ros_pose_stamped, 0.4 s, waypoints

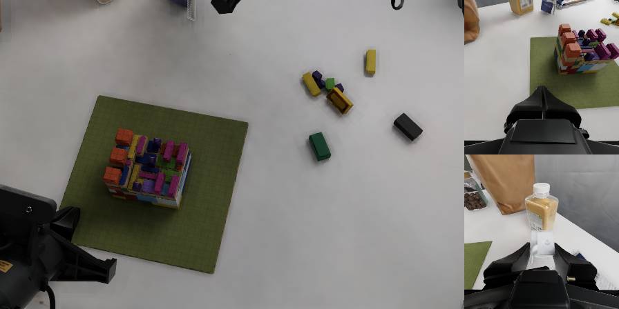R 527 -89 87, 50 71 -50, 81 -58 -1, 42. L 271 132 13, 62 -39 -68, -54 -84 0, 0. Camera 8 -3 688, 39 -9 -92, -27 -96 -2
right_pose: {position: {x: 0.5271, y: -0.0893, z: 0.0875}, orientation: {x: -0.772, y: -0.394, z: -0.441, w: 0.232}}
right_gripper: {position: 0.0417}
left_pose: {position: {x: 0.2715, y: 0.1324, z: 0.0133}, orientation: {x: 0.879, y: -0.256, z: 0.385, w: 0.112}}
left_gripper: {position: 0.0000}

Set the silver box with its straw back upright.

right_pose: {position: {x: 0.5234, y: -0.0934, z: 0.0872}, orientation: {x: -0.751, y: -0.427, z: -0.438, w: 0.249}}
right_gripper: {position: 0.0376}
left_pose: {position: {x: 0.2677, y: 0.1350, z: 0.0096}, orientation: {x: 0.886, y: -0.257, z: 0.371, w: 0.109}}
